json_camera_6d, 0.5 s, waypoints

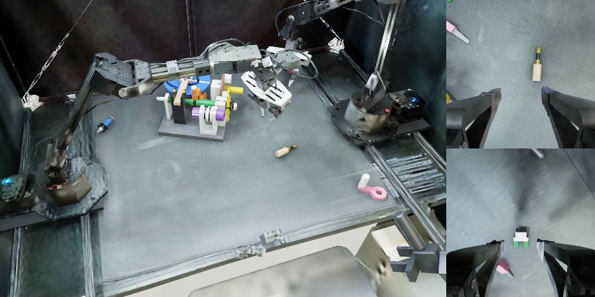R 212 -238 1314, -10 82 57, 92 28 -25, 42. L 134 -106 1031, 31 45 83, 62 56 -54, 44. Camera 864, 0 -67 -74
{"right": {"position": [0.212, -0.238, 1.314], "rotation": [0.370, -0.500, 0.783, 0.924, 0.285, -0.254], "gripper": 0.042}, "left": {"position": [0.134, -0.106, 1.031], "rotation": [0.715, -0.692, 0.105, 0.625, 0.563, -0.541], "gripper": 0.044}}

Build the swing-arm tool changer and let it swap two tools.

{"right": {"position": [0.211, -0.238, 1.314], "rotation": [0.371, -0.500, 0.782, 0.924, 0.286, -0.255], "gripper": 0.042}, "left": {"position": [0.164, -0.023, 1.086], "rotation": [0.767, -0.641, 0.036, 0.545, 0.620, -0.565], "gripper": 0.044}}
